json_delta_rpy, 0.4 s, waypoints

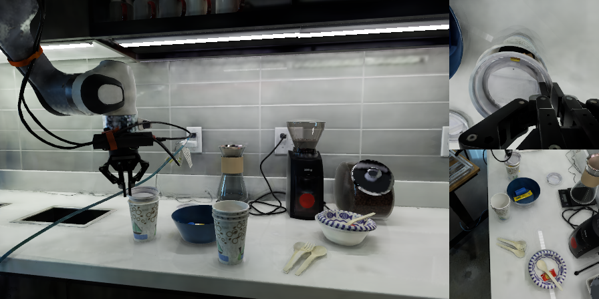R 383 337 140, 7 10 -99, -98 21 -4, 10. Camera 250 -418 325, 51 85 -9, 86 -52 -1

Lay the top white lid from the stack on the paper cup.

{"arm": {"position": {"x": 0.6, "y": -2.8, "z": -1.9}, "rotation": {"roll": 0.6, "pitch": -1.3, "yaw": -0.2}, "grip": 0.27}}
